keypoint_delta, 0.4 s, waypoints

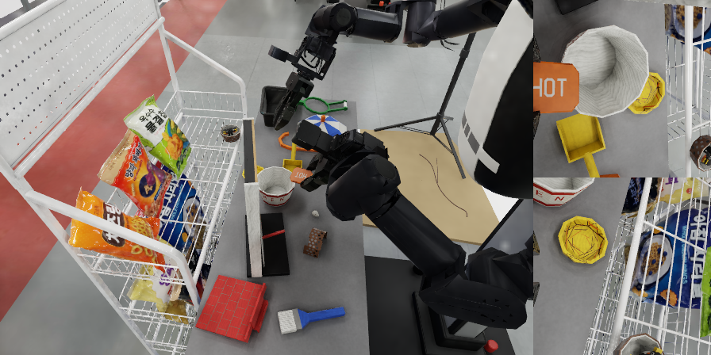R 26 632 848, -48 82 -32, -21 25 95, 24. L 101 633 623, -34 80 49, 41 -35 84, 43. Camera 763, -1 71 70, 100 1 0

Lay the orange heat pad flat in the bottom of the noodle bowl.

R500499499501499496499501504 L453493551489540425524503496
